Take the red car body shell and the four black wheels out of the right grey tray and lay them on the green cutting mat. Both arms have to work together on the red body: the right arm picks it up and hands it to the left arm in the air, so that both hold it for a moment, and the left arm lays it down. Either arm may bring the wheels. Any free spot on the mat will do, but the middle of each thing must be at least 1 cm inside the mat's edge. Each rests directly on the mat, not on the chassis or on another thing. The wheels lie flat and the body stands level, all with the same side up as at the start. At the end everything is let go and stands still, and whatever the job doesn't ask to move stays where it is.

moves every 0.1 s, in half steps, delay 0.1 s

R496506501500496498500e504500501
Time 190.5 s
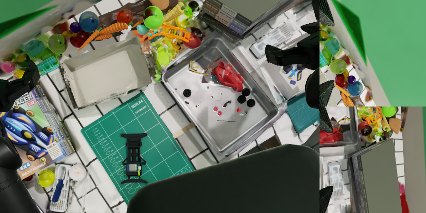C581 R576697327472582550587500549095e591657220 L411701317506558581600496495095e453660194

R486524501499488496500e514496499
R470552499498478491500e527492497
R456574494498470489500e540488495
R446592484499464492500e550484493
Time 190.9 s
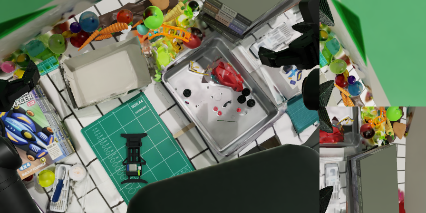C581 R569705328469583546580496560095e595656220 L411701317506558581600496495095e453660194

R442602473499464494500e556480492
R445608457498470498500e558476494
R451604446498476502500e558474494
R469600437497484504500e556472496
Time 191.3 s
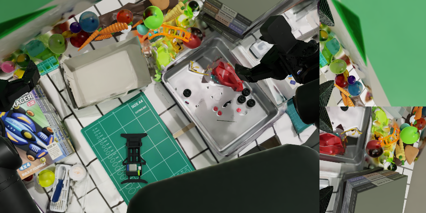C581 R556724323460582540565495576095e605652219 L411701317506558581600496495095e453660194

R485588440497492506500e551472497
R500574445495498505500e543474500
R510554457495502503500e533480500
R509534471e520488500
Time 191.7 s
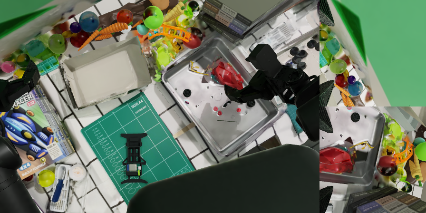C581 R554738313455581538564499577095e613648219 L411701317506558581600496495095e453660194

R507516485e508494499
R501506494
hold
hold
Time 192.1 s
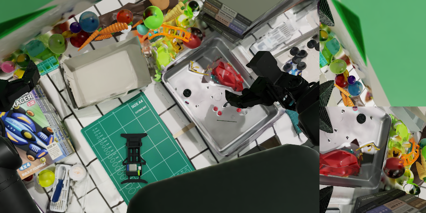C581 R554740312455581538564499577095e615647219 L411701317506558581600496495095e453660194

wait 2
R500504500500502500460
R499504504500504500460
R497506508500504500460
R496506509500504500470
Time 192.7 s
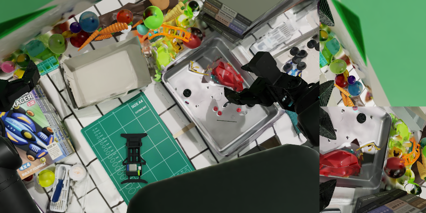C581 R554741312456581538565500576059e614647219 L411701317506558581600496495095e453660194

R497504508500504500487
R498504502500502500494
R498508500
R498510500
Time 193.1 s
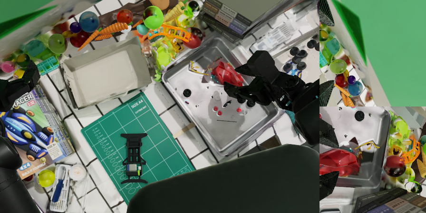C581 R554742312456581539566500575047e613648219 L411701317506558581600496495095e453660194

R498508500
R498508500
R496508499
R496508499
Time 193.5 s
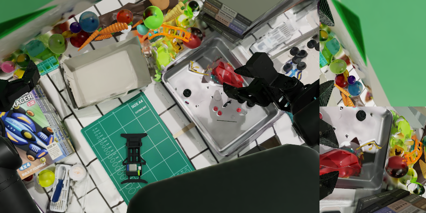C581 R554744312456581539566500575046e612649219 L411701317506558581600496495095e453660194

R496508499
R498508500
R496508499
R496508499
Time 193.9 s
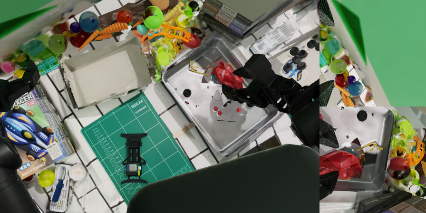C581 R553745312456581539566500575046e612649219 L411701317506558581600496495095e453660194

R496508499
R498508500
R498508500
R496508499
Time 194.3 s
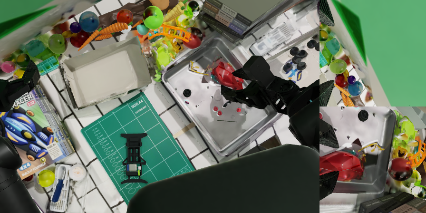C581 R553747311456581539566500575046e611649219 L411701317506558581600496495095e453660194

R496508499
R496508499
R498508500
R498504500
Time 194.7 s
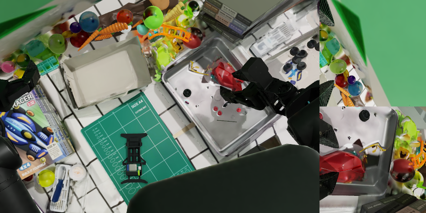C581 R552749310456581539566500575046e610650219 L411701317506558581600496495095e453660194

hold
hold
hold
R500498502500500500474
R500498502500500500474
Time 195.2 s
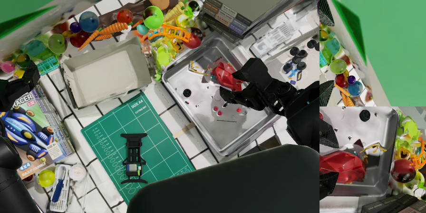C581 R552749310456581539566500575041e610650219 L411701317506558581600496495095e453660194

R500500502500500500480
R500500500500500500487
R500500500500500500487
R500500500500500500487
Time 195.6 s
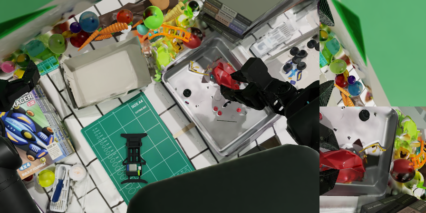C581 R552749311456581539566500575034e611649219 L411701317506558581600496495095e453660194

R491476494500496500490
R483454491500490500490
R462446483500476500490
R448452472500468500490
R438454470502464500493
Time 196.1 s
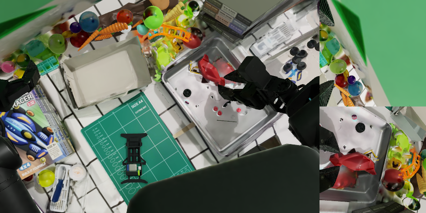C581 R545740307451581532555500583022e614648221 L411701317506558581600496495095e453660194

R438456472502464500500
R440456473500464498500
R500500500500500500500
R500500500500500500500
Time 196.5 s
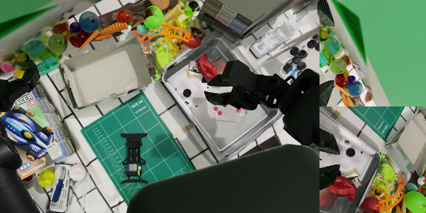C581 R535733304446580525540499592021e617646226 L411701317506558581600496495095e453660194

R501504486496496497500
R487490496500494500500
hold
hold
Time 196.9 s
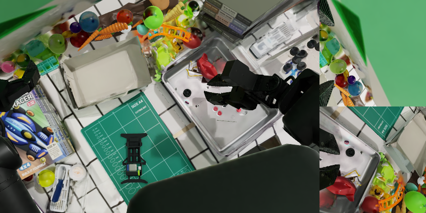C581 R535734302446581522539500592021e617646225 L411701317506558581600496495095e453660194

hold
R504504511500508500506
R506508521500518500506
R506508523500520500505
R505510519500520502511
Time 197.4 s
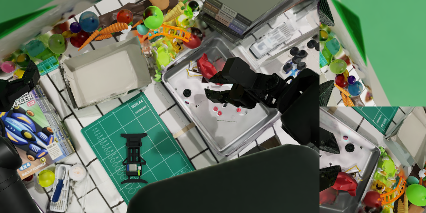C581 R536735305449582527546500589026e614648224 L411701317506558581600496495095e453660194

R506510521500520502510
R507510520500520500508
R505508519500518500500
R504506513500514502500
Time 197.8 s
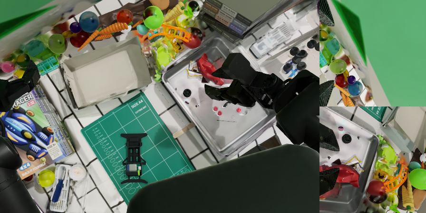C581 R538736309453581534557499582035e610650222 L411701317506558581600496495095e453660194

R506506513500512500509
R506506513500512500509
R503506515500512500507
R503504515500512500500
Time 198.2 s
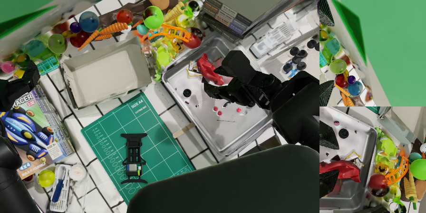C581 R539738312456581537564499577043e607652221 L411701317506558581600496495095e453660194

R504504513500512500500
R504504513500510502500
R502504511500508502500
R504502511500508500500
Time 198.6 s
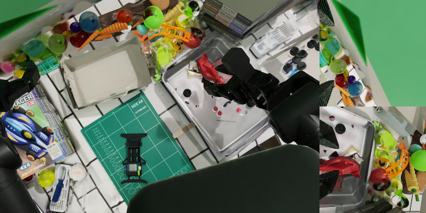C581 R539739314458581540568500573044e604653220 L411701317506558581600496495095e453660194

R502500511500508500500
R502502511502508500506
R502504511502508500506
R502504509500508500505
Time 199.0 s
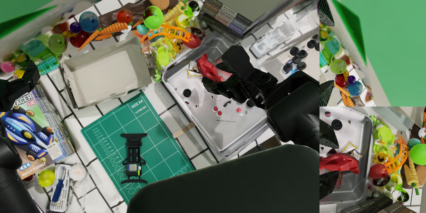C581 R539739315460581543572499569048e602654220 L411701317506558581600496495095e453660194

R504504509500508500500
R504502511500508500500
R504504511500508500500
R504502511500508500500
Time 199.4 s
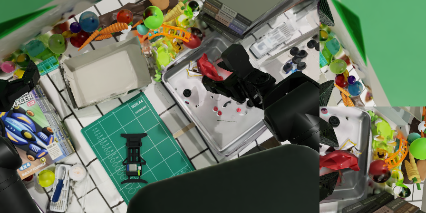C581 R540739317462581545575499566049e600655220 L411701317506558581600496495095e453660194

R503502507500506500500e503500505
Re507498505
hold
hold
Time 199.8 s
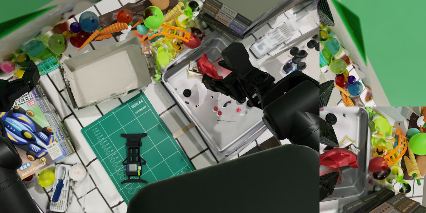C581 R540740318463581545577499564049e600655220 L411701317506558581600496495095e453660194

hold
R500504500497498504500
R498508500495496507500
R502508502495496507500
R503508505495496507500
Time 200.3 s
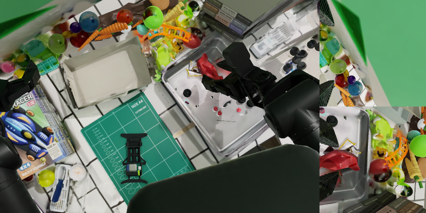C581 R540741317459581542575504566049e601654222 L411701317506558581600496495095e453660194

R504508503495496507500
R506508503495498505500
R504508503493496505500
R501506504495496505500
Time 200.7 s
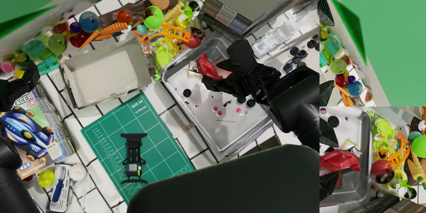C581 R540743317454581537573511568049e602654224 L411701317506558581600496495095e453660194

R503504507
R500508502
R498510500498500502500
R498510500497498504500
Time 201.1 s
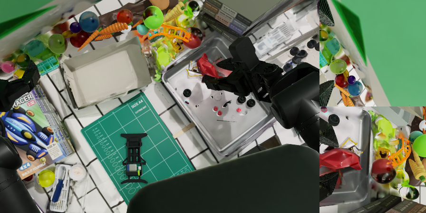C581 R540745318453581536572512568049e602654226 L411701317506558581600496495095e453660194

R496508499
R500508500498498502500
R498508500
R500508502497500504500
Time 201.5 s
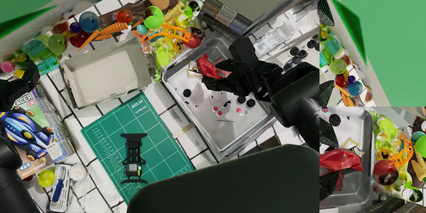C581 R540746318451580534571514569049e602654227 L411701317506558581600496495095e453660194

R498510500
R500506500
hold
hold
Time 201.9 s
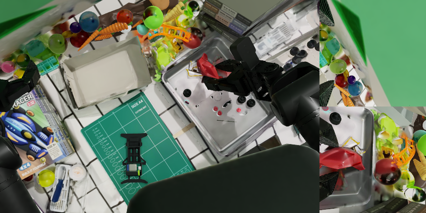C581 R540748318451580533571515569049e601654228 L411701317506558581600496495095e453660194

hold
hold
R498498502500498500471
R498498502500498500471
R500500500500500500477
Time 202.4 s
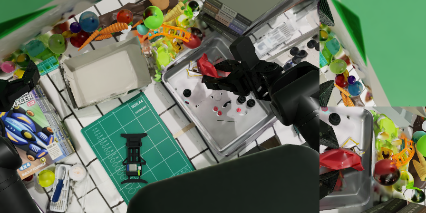C581 R539747318450580533571516569037e601654228 L411701317506558581600496495095e453660194

R502502498500500500484
R502502498500500500484
R502502498500500500484
hold
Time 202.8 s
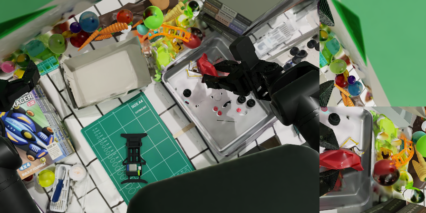C581 R539747318450580533571516569037e601654228 L411701317506558581600496495095e453660194

hold
hold
hold
R495474493500494498490
R488448486500488498490
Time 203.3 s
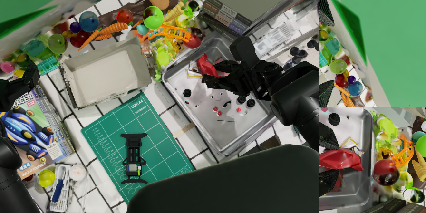C581 R540746317450581532570516570037e603654228 L411701317506558581600496495095e453660194

R469440478507474497490
R460452464507464495490
R457462456507460495490
R458460462507460497490
